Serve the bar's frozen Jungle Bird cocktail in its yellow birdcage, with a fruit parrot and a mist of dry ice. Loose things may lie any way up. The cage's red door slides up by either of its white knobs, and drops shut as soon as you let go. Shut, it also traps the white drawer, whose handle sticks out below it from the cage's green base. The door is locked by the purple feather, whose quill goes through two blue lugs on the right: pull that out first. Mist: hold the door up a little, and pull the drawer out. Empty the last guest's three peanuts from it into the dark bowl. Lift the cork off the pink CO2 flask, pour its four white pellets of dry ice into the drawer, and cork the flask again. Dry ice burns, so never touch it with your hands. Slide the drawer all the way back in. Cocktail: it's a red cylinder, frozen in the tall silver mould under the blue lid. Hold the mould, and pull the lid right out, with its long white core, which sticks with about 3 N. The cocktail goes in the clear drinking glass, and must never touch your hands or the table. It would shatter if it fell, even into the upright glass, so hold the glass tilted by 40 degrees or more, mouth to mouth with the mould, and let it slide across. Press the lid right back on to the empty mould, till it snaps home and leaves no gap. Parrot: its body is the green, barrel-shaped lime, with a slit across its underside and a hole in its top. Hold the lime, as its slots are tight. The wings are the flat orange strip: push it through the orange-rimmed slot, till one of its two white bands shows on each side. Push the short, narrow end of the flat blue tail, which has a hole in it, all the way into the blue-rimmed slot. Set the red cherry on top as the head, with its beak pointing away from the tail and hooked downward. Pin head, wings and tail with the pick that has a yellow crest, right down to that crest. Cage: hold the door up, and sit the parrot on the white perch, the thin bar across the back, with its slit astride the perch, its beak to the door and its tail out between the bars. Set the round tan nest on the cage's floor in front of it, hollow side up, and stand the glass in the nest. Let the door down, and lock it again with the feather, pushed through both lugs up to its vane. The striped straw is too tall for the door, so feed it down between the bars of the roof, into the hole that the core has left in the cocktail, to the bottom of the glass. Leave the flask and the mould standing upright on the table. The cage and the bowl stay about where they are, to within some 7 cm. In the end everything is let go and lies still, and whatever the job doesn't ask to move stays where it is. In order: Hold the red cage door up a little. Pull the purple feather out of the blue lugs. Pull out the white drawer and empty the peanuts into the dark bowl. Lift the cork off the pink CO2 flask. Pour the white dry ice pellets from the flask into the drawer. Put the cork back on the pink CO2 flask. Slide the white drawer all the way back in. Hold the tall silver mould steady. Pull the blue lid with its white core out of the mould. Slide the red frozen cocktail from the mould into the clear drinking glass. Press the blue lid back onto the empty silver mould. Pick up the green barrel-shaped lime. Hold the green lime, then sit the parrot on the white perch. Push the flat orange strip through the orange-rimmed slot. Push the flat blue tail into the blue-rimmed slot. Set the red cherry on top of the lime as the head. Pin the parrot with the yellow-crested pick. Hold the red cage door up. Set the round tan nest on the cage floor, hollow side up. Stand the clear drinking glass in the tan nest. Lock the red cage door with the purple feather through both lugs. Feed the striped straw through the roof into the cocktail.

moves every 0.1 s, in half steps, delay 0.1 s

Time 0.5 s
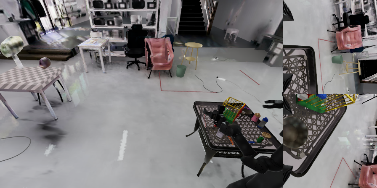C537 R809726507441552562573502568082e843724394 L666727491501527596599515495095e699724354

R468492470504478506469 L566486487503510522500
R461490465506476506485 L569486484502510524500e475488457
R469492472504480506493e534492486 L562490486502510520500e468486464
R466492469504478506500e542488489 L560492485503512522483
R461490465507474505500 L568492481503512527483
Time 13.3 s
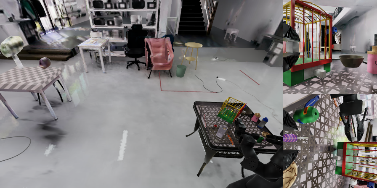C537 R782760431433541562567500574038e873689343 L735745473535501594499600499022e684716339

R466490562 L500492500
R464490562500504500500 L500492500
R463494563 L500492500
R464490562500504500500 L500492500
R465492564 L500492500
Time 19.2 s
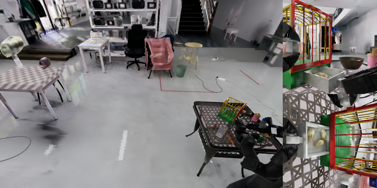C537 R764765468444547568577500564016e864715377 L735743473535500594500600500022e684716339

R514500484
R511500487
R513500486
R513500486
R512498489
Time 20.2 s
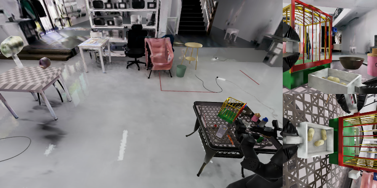C537 R770765461443547567577500564016e870710371 L735743473535500594500600500022e684716339

R504498501
R501496503
R501496503
R501496503
hold
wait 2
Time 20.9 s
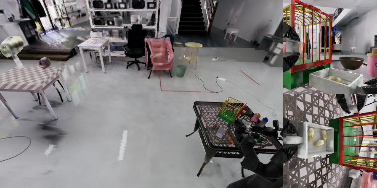C537 R771765460444547568577500564016e872709371 L735743473535500594500600500022e684716339

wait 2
R516476495
R532452492
R530424498501498498490
R525408502
R517390512503496499490
R514386515503496497490
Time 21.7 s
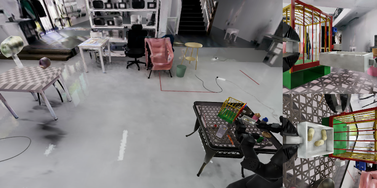C537 R777749460444549566576499565016e879702370 L735743473535500594500600500022e684716339

R522392529505496498490e506496506
R532408536503496497490e501502509
R545440547504498495490
R548458557506498496490
R547478548
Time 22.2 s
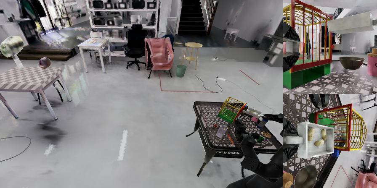C537 R785729467442551564573496568016e883700374 L735743473535500594500600500022e684716339

R548488551503500497490
R552498552501498496490
R557500556501498496490
R539500539
R538502538501500496490
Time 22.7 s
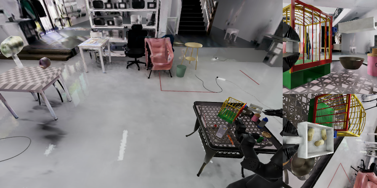C537 R797726479442551564571493570016e886697378 L735743473535500594500600500022e684716339

R544502545
R554498557501500496490
R539498539
R538498538503498499490
R546502545501496498490
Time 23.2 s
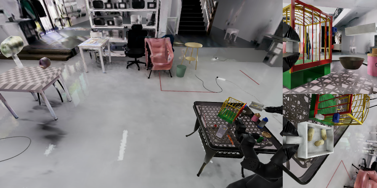C537 R807727489442552563570492571016e889694382 L735743473535500594500600500022e684716339

R557506556501500496490
R536500538
R530518529501498496490
R534536535501496496490
R535540533
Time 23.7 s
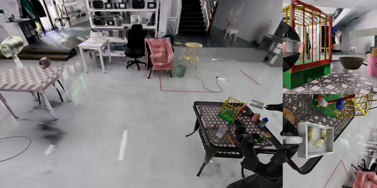C537 R817729499442553562568489573016e891691386 L735743473535500594500600500022e684716339

R524550523499498496490
R515562518500496494490
R513566513499496496490
R512552515501492490490
R511542518504488482490e497502528
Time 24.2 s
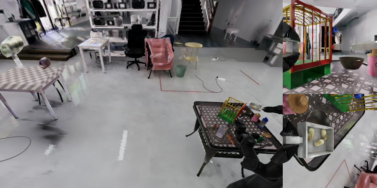C537 R822743504443556560564485575016e891691391 L735743473535500594500600500022e684716339

R505512523508484477490e505490535
R500490523510482476490
R502474526512480472490
R500474523512478470490
R497472522514478471490
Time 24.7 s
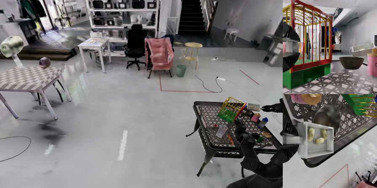C537 R824744509448564557546465582016e894686400 L735743473535500594500600500022e684716339

R493476519514480473490
R494486511507488486490
R497496503
hold
hold
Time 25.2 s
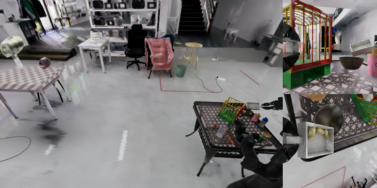C537 R823740512451567556531454583016e896678407 L735743473535500594500600500022e684716339

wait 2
R497490508506492487490
R495482513514482477490
R488476515517478474490
R487482513517480474490
R486482510519480475490
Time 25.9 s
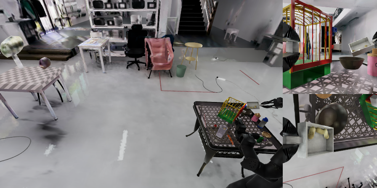C537 R822737515455569557513442580016e897673411 L735743473535500594500600500022e684716339

R486482510520480477490
R485484507520478477490
R485486506520478477490
R484488503522480480490
R483490500524480481490
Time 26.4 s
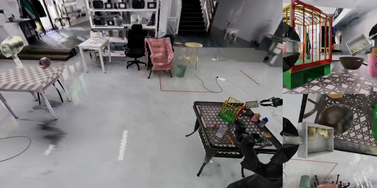C537 R819732518458567562484428567016e897666416 L735743473535500594500600500022e684716339

R484494499524480481490
R484494499523480483490
R484494497525480483490
R485494495527480484490
R486498491526480486490
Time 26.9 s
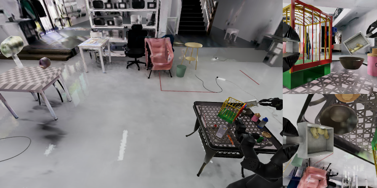C537 R815730518457558569460419543016e897664417 L735743473535500594500600500022e684716339

R489504488524480485490
R490506486526480486490
R490504486527480488490
R494508485525480490490
R498508489527480490490
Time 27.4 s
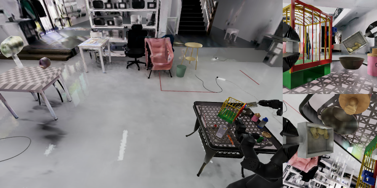C537 R811728516449544574444418512016e897663416 L735743473535500594500600500022e684716339

R500510487527482490490
R500512487528482493490
R500512487530482493490
R505514487527482495490
R506514487525484496490
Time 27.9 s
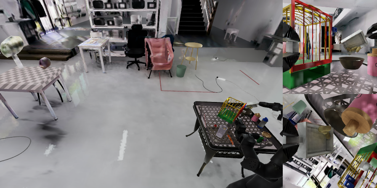C537 R810729513438528573439424478016e897667415 L735743473535500594500600500022e684716339

R508514490524486498490
R505512491518490498490
R506510494518490498490
R502504494523486500490
R504508495520488498490
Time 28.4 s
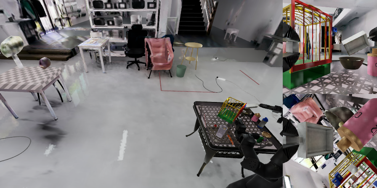C537 R811731510428515568442432454016e896673412 L735743473535500594500600500022e684716339

R504504499509496499490
R503498503
hold
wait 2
R500466500
R500436500
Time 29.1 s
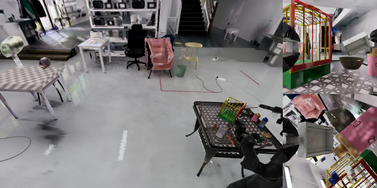C537 R812730509427511567443435449016e896672413 L735743473535500594500600500022e684716339

R498424499
R496430494
R491446482492502504490
R487460470487504508490
R485484452480506514490
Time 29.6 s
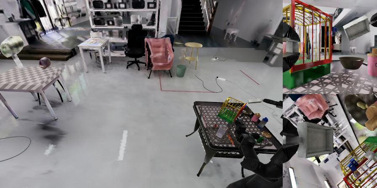C537 R811713508428511569444431453016e897651420 L735743473535500594500600500022e684716339

R485496446476510519490
R484500444473512522490
R482500443473512522490
R482500443473512522490
R481500445475512523490
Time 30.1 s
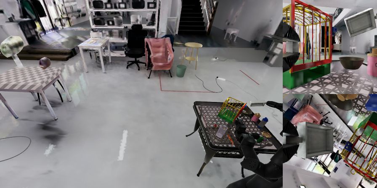C537 R808713496434514574454415475016e896642422 L735743473535500594500600500022e684716339

R480502449475512523490
R482504449473514524490
R480504453473514524490
R478506454475512523490
R478508459475512523490
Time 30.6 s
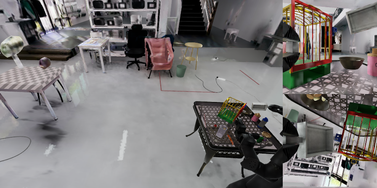C537 R804715482441520578474404505016e897645420 L735743473535500594500600500022e684716339

R480510459473514524490
R477510462474514525490
R476512464475514523490
R478514467475514523490
R475514468474514525490
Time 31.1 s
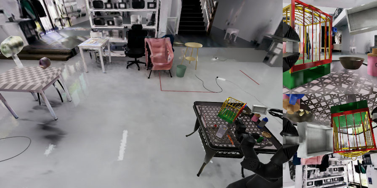C537 R799719472447529580497405532016e898655417 L735743473535500594500600500022e684716339

R476518471474514525490
R475518474475514523490
R474520478475514523490
R473520480476514526490
R474522483476514526490
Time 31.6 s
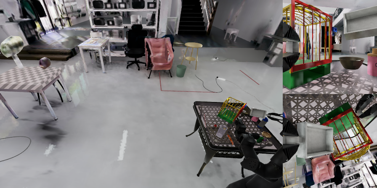C537 R793726465450537578522418553016e897669412 L735743473535500594500600500022e684716339

R476528483475514523490
R475530487475516523490
R477532488475516523490
R475534492475514523490e485546482
R475538493473514522490
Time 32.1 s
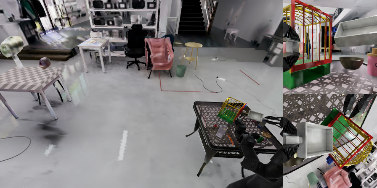C537 R786735460451546574545441567016e894682406 L735743473535500594500600500022e684716339

R473538497476516521490
R473538499476516521490
R473544497473516522490
R475546500475516523490
R474550502473514522490
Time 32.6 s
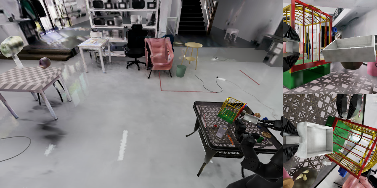C537 R778745459451553569564469570016e889694400 L735743473535500594500600500022e684716339

R476550502474514521490
R488528504485510512490
R487524502488508511490
R482526502485510514490
R485530501485510512490
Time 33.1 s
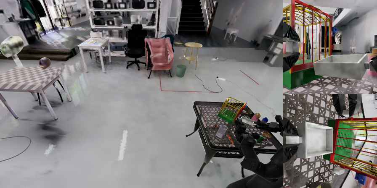C537 R774753459449557564573489568016e884701395 L735743473535500594500600500022e684716339

R493520502491506507490
R492514504494504504490
R493512508
R490510509497502503490
R491508507
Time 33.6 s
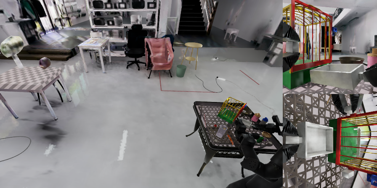C537 R771758460449559562576498565016e880705393 L735743473535500594500600500022e684716339

R493506508
R493508508499500502490
R492508506497502503490
R494504504
hold
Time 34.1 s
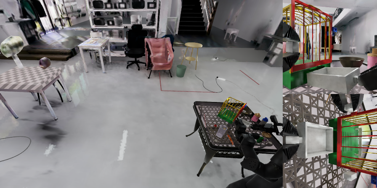C537 R769760461448559562576500564016e878706393 L735743473535500594500600500022e684716339

hold
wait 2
R497500508
R494502513502502501490
R490504516
R491504514501502503490
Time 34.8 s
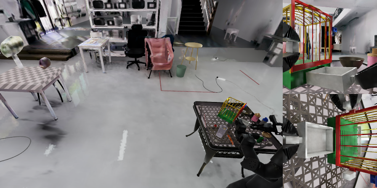C537 R768760463449559562577500564016e877708394 L735743473535500594500600500022e684716339

R495500509
R497498503
R497496501
R498494499
R497498503503500503490
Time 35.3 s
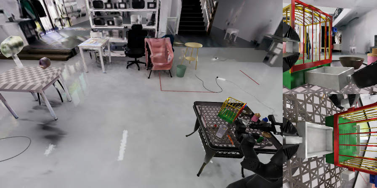C537 R767760465448558563578501563016e875709394 L735743473535500594500600500022e684716339

R495504507507500505490
R494508504506500506490
R494508504506500506490
R494510506507500505490
R494510506505500504490
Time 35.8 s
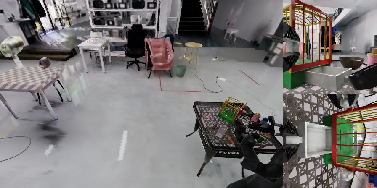C537 R766762467446552566578500563016e875709393 L735743473535500594500600500022e684716339

R491508507504500506490
R490508509505500504490
R493506508
R493506508503500503490
R491506507
